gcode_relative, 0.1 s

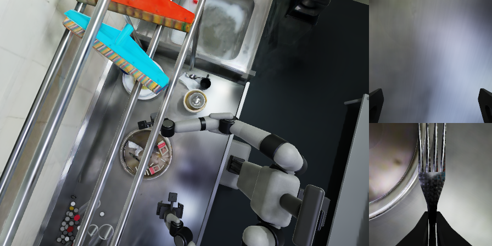R 600 -135 114, 29 14 -95, 54 -84 4, 7. L 381 268 122, 13 -13 -98, -98 -16 -10, 89. Camera 420 -110 1081, 2 -8 -100, -95 -31 0

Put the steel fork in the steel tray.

T1 G91 G1 X5.2 Y24.8 Z-5.1 A0.4 B-1.1 C0.9 S0.0
T2 G91 G1 X0.0 Y0.0 Z0.0 A0.0 B0.0 C0.0 S90.0
